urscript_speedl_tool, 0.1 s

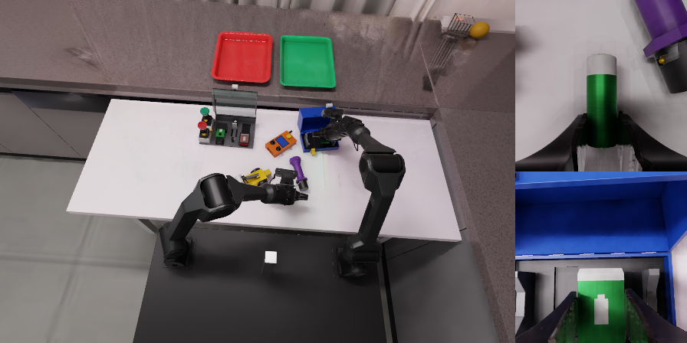R 303 941 655, -14 88 46, 99 9 12, 34. L 129 969 402, 12 90 41, 98 -5 -17, 22. Camera 995, 2 89 46, 100 -2 0

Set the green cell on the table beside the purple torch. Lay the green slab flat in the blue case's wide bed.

speedl(in_tool([0.000, 0.000, 0.000, 0.00, 0.00, 0.00]), a=5) # right
rq_move(255) # right
speedl(in_tool([-0.003, 0.004, 0.002, -0.04, -0.01, 0.01]), a=5) # left
rq_move(255) # left
